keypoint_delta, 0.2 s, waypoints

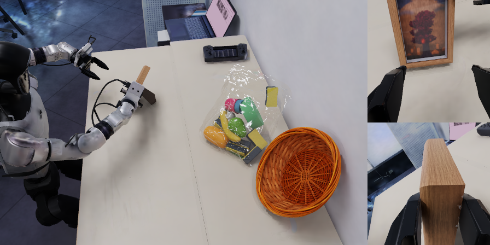R -187 837 963, 18 8 98, 87 44 -19, 28. L -339 835 1050, 86 38 -34, -36 -1 -93, 63. Camera 979, 0 73 68, 100 1 0

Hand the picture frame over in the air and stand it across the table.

R500509500525512494476487505 L500500500499500496502500504
